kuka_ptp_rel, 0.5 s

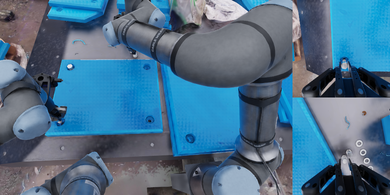R joints -59 -127 -81 -63 91 -31, 659 -31 50, -3 0 -100, 88 -47 -3, 29. L joints -60 -69 -143 -58 93 32, 302 312 86, -3 3 -100, -5 -100 -3, 26. Camera 61 6 753, 41 -9 -91, -10 -99 5

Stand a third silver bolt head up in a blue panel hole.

R: PTP_REL {A1 -0.09, A2 -0.33, A3 0.15, A4 -0.19, A5 0.20, A6 -0.11}
R: GRIP(0.0)
L: PTP_REL {A1 0.16, A2 -1.68, A3 -1.43, A4 3.11, A5 -0.01, A6 0.15}
L: GRIP(0.2)
